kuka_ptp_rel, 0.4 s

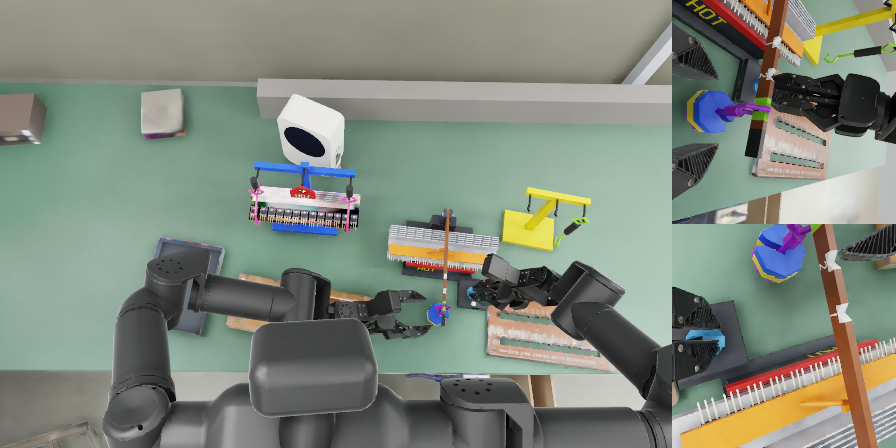R joints -32 -90 68 -105 -34 9 37, 338 -385 42, 15 40 -90, 94 -34 1, 10. L joints 120 162 73 -103 57 13 15, 273 -246 81, 15 -87 -48, -99 -16 -1, 60. Camera 0 -30 1278, 38 -1 -92, 1 -100 1

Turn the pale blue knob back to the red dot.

R: PTP_REL {A1 -1.57, A2 3.25, A3 -0.99, A4 4.93, A5 10.28, A6 -6.77, A7 9.09}
R: GRIP(5.3)
L: GRIP(60.2)
